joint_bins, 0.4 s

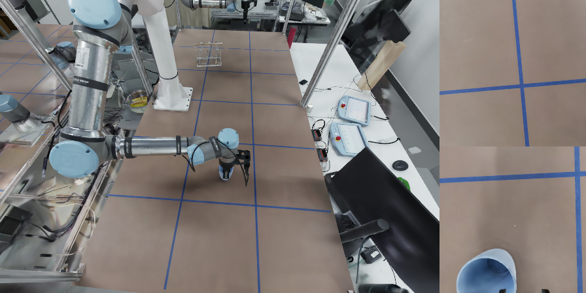R joints 73 -101 102 -73 135 24, 427 -696 150, 0 6 -100, -2 -100 -6, 39. L joints -88 -92 -93 -96 -132 -2, 536 801 246, 10 6 -99, -11 -99 -7, 88. Camera 419 -1139 1000, -3 58 -82, 100 6 0

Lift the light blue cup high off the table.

128 128 128 128 128 128 112 128 128 128 128 128 128 255
